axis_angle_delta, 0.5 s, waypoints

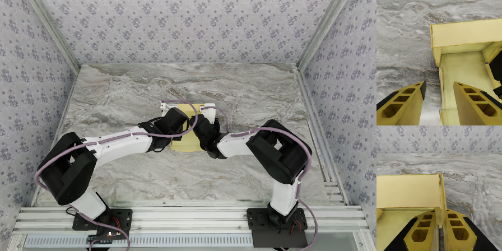R 389 -71 62, 88 -3 -47, -2 -100 2, 6. L 331 72 85, 65 -6 -76, -10 -100 0, 44. Camera -112 -3 855, 50 1 -86, 0 -100 -1

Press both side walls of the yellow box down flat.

right rotation: 0.70 -0.72 0.03 0.1; gripper: 0.0
left position: 4.4 -0.3 -1.5; rotation: -0.05 -0.97 0.22 5.6; gripper: 4.3
